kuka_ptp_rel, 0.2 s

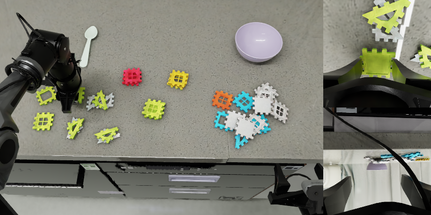R joints 1 -1 1 1 27 0, 169 -296 66, 92 10 -38, -9 100 3, 85. L joints -9 111 -86 6 68 -103, 384 268 39, 10 13 -99, -99 -4 -11, 47. Camera 4 -5 715, 45 4 -89, 2 -100 -3

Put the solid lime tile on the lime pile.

L: PTP_REL {A1 -1.85, A2 -0.24, A3 0.28, A4 0.19, A5 -0.11, A6 0.20}
L: GRIP(1.6)
